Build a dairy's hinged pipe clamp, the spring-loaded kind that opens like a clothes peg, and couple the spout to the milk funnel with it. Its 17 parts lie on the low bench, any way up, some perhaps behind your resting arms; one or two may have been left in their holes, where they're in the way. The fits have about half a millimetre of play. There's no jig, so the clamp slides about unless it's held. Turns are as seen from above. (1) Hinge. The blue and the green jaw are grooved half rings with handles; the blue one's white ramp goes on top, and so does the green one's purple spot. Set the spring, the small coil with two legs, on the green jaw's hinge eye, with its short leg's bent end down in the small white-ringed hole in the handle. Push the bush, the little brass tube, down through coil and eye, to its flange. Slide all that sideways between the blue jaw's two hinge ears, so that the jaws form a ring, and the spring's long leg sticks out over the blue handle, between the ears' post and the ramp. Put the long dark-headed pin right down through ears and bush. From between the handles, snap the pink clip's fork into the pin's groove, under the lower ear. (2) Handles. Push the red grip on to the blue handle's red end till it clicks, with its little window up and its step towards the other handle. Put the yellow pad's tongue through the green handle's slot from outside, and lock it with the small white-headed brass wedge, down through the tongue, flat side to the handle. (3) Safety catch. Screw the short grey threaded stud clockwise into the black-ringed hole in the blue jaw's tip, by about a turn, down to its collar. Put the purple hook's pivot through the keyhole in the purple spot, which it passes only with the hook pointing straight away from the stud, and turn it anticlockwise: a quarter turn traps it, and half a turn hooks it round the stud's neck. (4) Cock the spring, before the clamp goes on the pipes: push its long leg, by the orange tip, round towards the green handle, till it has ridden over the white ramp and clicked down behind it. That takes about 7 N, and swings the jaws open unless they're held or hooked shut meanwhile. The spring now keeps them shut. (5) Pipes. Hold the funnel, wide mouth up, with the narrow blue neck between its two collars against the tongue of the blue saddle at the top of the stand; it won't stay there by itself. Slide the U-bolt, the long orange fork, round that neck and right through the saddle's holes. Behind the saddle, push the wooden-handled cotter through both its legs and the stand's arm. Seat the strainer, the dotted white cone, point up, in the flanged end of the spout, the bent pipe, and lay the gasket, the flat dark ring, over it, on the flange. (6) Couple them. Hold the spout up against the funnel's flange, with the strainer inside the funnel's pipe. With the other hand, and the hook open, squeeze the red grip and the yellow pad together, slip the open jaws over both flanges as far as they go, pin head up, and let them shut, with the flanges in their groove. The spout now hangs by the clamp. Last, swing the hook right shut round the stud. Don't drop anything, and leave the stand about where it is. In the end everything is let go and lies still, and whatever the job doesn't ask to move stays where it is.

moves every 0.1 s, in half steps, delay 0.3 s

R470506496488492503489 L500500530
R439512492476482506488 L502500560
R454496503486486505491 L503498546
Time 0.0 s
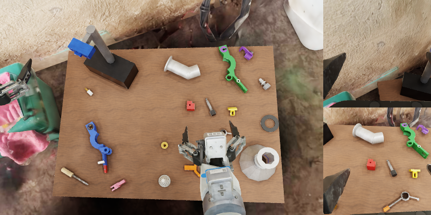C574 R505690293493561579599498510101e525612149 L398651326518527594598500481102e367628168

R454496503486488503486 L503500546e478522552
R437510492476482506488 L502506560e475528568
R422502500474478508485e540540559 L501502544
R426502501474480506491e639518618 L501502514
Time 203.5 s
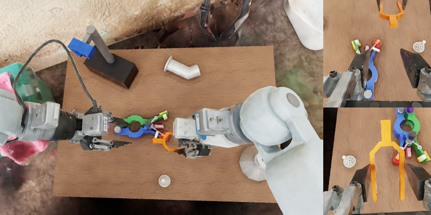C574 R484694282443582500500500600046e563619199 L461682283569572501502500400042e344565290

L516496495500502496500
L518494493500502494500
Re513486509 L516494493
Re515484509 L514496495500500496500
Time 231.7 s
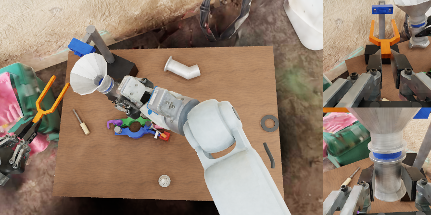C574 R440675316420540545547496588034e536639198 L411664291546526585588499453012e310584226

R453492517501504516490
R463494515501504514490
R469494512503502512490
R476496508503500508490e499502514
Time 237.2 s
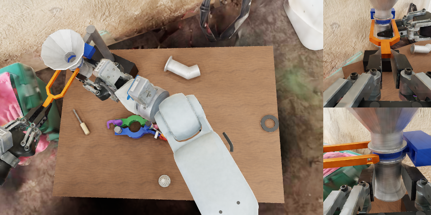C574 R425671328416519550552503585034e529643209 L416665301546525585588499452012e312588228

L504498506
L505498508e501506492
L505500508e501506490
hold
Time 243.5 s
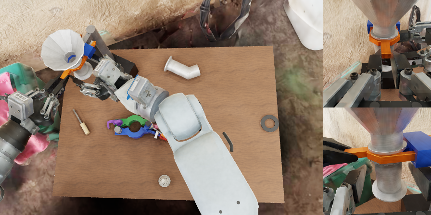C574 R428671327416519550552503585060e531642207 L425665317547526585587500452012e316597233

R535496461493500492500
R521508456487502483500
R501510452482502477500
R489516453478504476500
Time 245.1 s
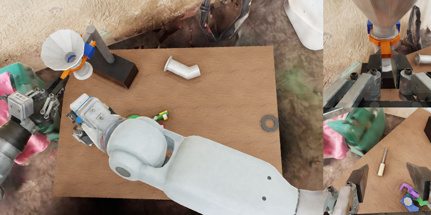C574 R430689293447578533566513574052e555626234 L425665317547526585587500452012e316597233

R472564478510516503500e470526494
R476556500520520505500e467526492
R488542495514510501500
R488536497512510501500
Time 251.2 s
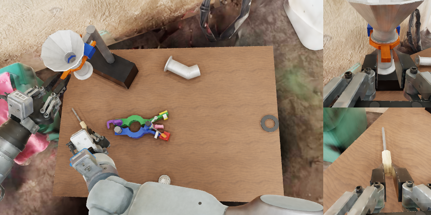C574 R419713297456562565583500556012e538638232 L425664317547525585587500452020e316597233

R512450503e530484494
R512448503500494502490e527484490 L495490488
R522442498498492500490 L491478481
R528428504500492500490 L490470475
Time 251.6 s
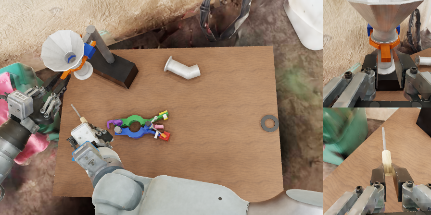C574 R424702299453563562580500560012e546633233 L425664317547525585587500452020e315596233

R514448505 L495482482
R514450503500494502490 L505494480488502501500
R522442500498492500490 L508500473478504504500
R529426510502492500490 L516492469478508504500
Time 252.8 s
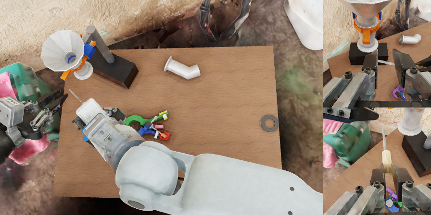C574 R438671300446565554571501571012e567613235 L426660304550548572585491448020e311584230

R557472536502490500490 L536496505498498500500
R561484544502492500490 L538500527514494495500
R567498545500494498490 L534516532516490495500
R544498533 L517520515508494499500
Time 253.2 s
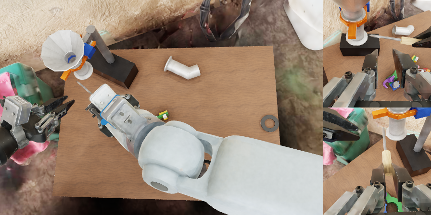C574 R446665304441565548565502576012e574601236 L432660302549555567584488448020e312588233

R544500531502496498490 L509520513510494497500
R550500532500490500490 L506518524516492497500
R572502551502494498490 L508528524518492497500
R547500535 L503522514510494499500
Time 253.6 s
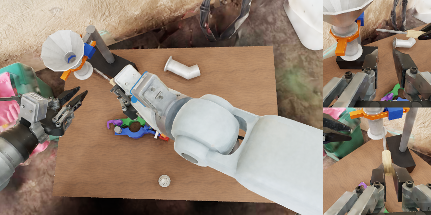C574 R455665310439565545561503579012e579591233 L437661307547546575587491451020e317598236

R519500539502494498490 L503526516512492499500
R499500540500486500490 L508520526518490497500
R506500552502488500490 L506530522516492499500
R506500534 L501520514510496501500
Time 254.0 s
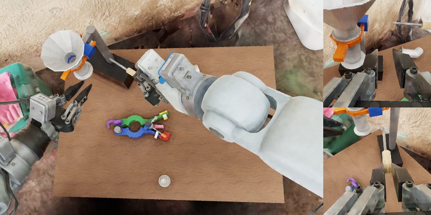C574 R463665318436565541556503583012e581588233 L439664313543533584590495456020e322607237

R493500521 L501518510508496499500
R481500509 L503512512510494497500
R480500507 L503516512508494499500
R486500507500498500490 L501514510506496500500
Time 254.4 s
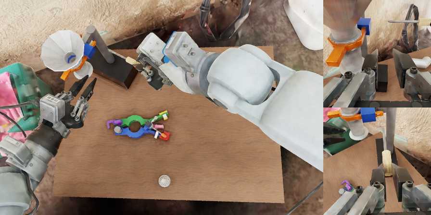C574 R463665324434565539552502585012e579590237 L440667316540525588591497459020e327614237

R486500507 L501512508506498500500
R488500507 L501512508506498500500
R488500505e495498518 L503510508506496500500
R488500505500498498490e495496518 L503510508506496500500
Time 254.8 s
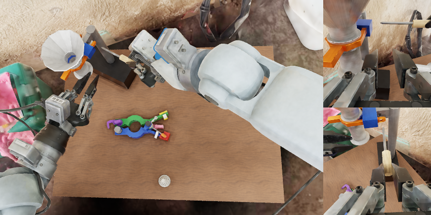C574 R460665325434565538552502586012e578591240 L440668318538520590592498461020e330617237

R492502501 L500508506
L498506502
R502504498
R500504498
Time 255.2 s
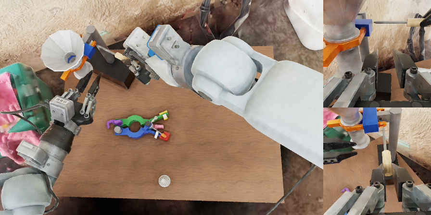C574 R457664327434565538551502586012e577592242 L441670319537517591593499463020e332619237

hold
hold
hold
hold
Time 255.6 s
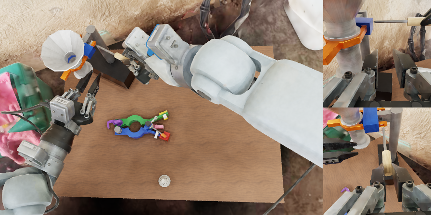C574 R457664326433564538551502586012e577592243 L441670319537517592593499463020e332620237

R500502500502498504490
R498502502505496508490
R500506502
R500508500
hold
R496502500
R496500500
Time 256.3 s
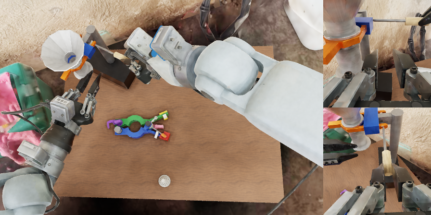C574 R457665327431562538549502587012e577592243 L441670319537517592593499463020e332620237

R496500500
R496500500
R496500502
R496500502
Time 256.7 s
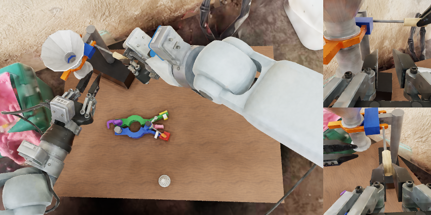C574 R456665327431562538549502587012e576592243 L441670319537517592593499463020e332620237

R496500502
R494500502
R494498504
R496498502
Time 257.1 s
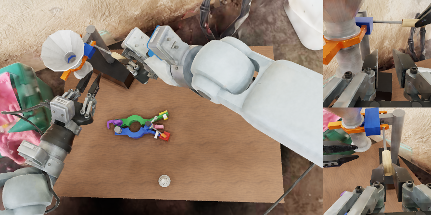C574 R455665327431562538549502587012e576593243 L441670319537517592593499463020e332620237

hold
hold
hold
R496500502
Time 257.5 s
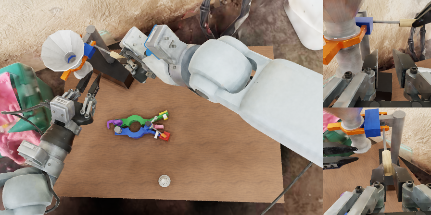C574 R454665328431562538549502587012e575594244 L441670319537517592593499463020e332620237

R494500504
R492500505
R492498505
R494498504
R494500504
R494500504
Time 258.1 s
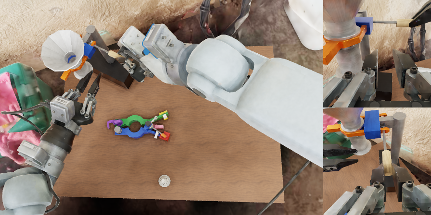C574 R453665328431562538549502587012e575594245 L441670319537517592593499463020e332620237

R494500502
R496500502
R494498502
R492498505e495494514
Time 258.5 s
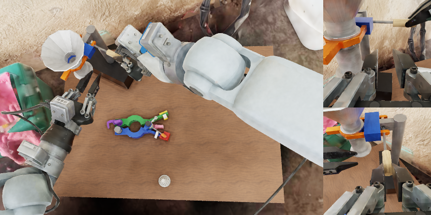C574 R452665329431562538549502587012e574595246 L441670319537517592593499463020e332620237

R488500507e495496518
R488500507
R488500507
R488500507
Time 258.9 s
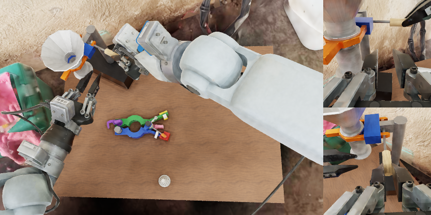C574 R450665330431562538549502587012e573595248 L441670319537517592593499463020e332620237

R488500507
R490500505
R494500504
R494500502
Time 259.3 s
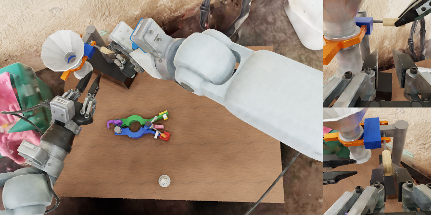C574 R448665331431562538549502587012e572596250 L441670319537517592593499463020e332620237

R496500502
R496500502e499492512
R494500502e497490514
R492500505
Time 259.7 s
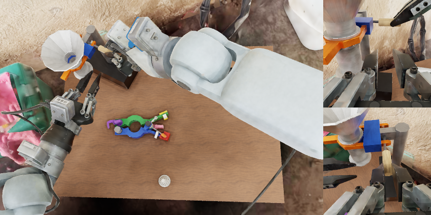C574 R447665332431562538549502587012e571596251 L441670319537517592593499463020e332620237

R490500505
R490500505
R490500505
R490500505
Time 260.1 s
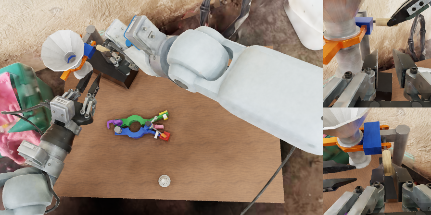C574 R446665333431562538549502587012e570595253 L441670319537517592593499463020e332620237

R492500505
R496500500
R500500500
Re501488508
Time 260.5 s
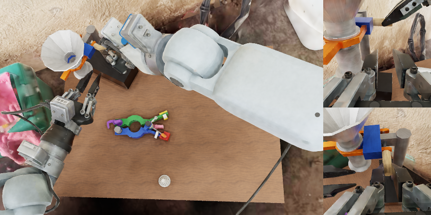C574 R444665334431562538549502587012e569596255 L441670319537517592593499463020e332620237

Re501488508
hold
hold
hold
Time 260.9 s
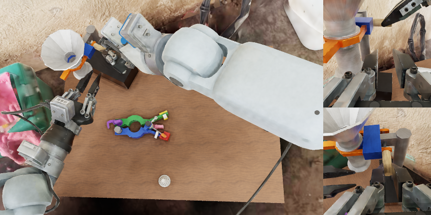C574 R444665334431562538549502587012e569595255 L441670319537517592593499463020e332620237

R500498500500500500514
R500498500500500500509
R500500500500500500506
hold
hold
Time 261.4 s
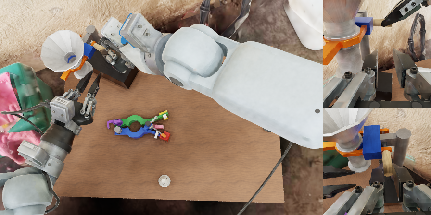C574 R444665334431562538549502587020e570594255 L441670319537517592593499463020e332620237

hold
R514482493498500496500
R529464490498500494500
R540490499497500486516
R545532507492500478516
R543548507490498477512
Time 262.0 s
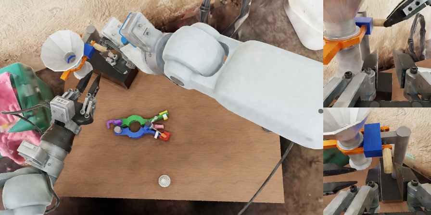C574 R448662332434565537550502587022e570592256 L441670319537517592593499463020e332620237

R545550511492500474500
R547552513492500473500e488476535
R543550511492500476500e487470539
R547550515492500474517
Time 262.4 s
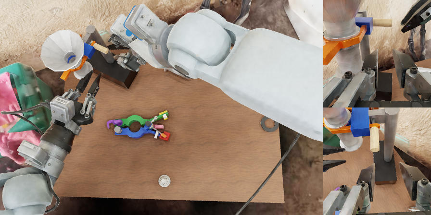C574 R456670333444576532550499587036e570589258 L441670319537517592593499463020e332620237

R551556510490500473517
R545548511492500476511
R547550511492500476500e472446558
R553554510490500473500e461432571
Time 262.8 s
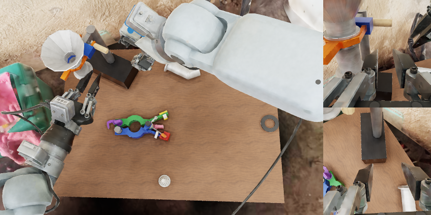C574 R465681335459587527549496587050e567584265 L441670319537517592593499463020e332620237

R553550514492498473500
R553548514492500474500
R545546509492500476500e450458554
R541538511494500478500e451462548
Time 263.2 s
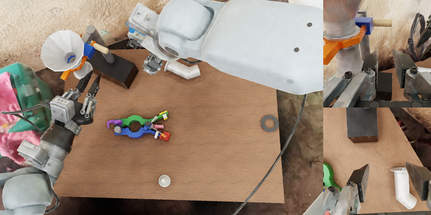C574 R473691337474594521548493588052e560576276 L441670319537517592593499463020e332620237

R537530511495500482500
R527520508497500490500
R516518505498500494500
R510518503498500494500e468476524
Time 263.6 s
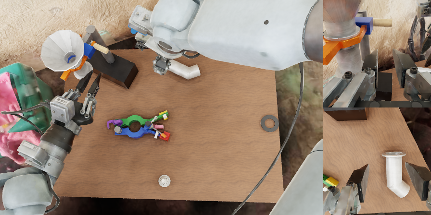C574 R481699338487598516547492588052e552570285 L441670319537517592593499463020e332620237

R508518501e462470529
R515514507500498494500
R519514507500500494500
R510514503
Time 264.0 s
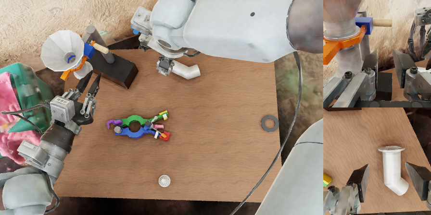C574 R482703338490598514546492588052e547569288 L441670319537517592593499463020e332620237

R508516499498500496500e465478521
R506514498e458470525
R510502505
R512500505
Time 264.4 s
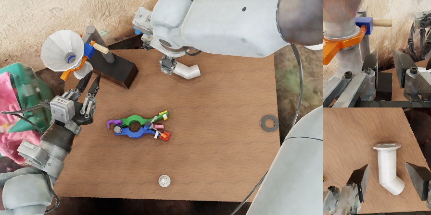C574 R483706338492599513547492588052e543566291 L441670319537517592593499463020e332620237

hold
hold
hold
hold
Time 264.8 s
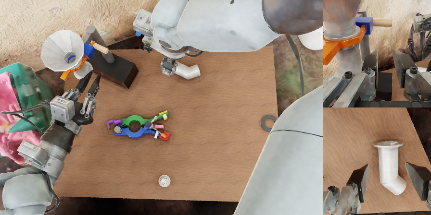C574 R485706339494599513546491588052e538564293 L441670319537517592593499463020e332620237

R500518504496500498500
R501534508492502499500
R503540508492502499500
R506530506e455500519
R502524504e455492519
R506518506
